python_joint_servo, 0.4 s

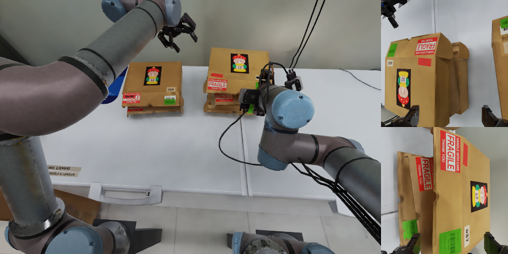R joints 85 -96 136 -180 -89 91, 533 -211 249, 76 -5 -64, 64 -5 76, 88. L joints 73 -56 61 -103 -125 -15, 721 61 294, -4 -58 -81, 6 81 -58, 88. Camera 75 2 750, 50 5 -87, 6 -100 -2
right.servo_j([1.491, -1.678, 2.370, -3.134, -1.555, 1.581])
right.gripper.move(0.088)
left.servo_j([1.266, -0.979, 1.056, -1.801, -2.177, -0.261])
left.gripper.move(0.088)

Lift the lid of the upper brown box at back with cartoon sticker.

right.servo_j([1.493, -1.558, 2.366, -3.251, -1.563, 1.588])
left.servo_j([1.265, -0.977, 1.054, -1.801, -2.177, -0.261])
